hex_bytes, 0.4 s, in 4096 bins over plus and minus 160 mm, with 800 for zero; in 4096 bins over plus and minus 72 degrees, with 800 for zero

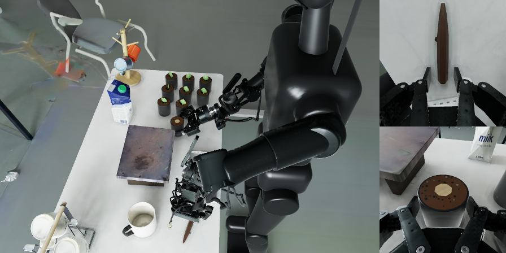R -59 1024 940, -89 42 -16, -18 -1 98, 75. L 14 1042 525, 0 100 1, -94 0 34, 41. Camera 1057, 0 73 68, 100 0 0

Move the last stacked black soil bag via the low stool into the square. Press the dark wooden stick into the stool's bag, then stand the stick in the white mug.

7F07FC7F68017FB7FF6C97FD8037FB7FD7FB803CD9
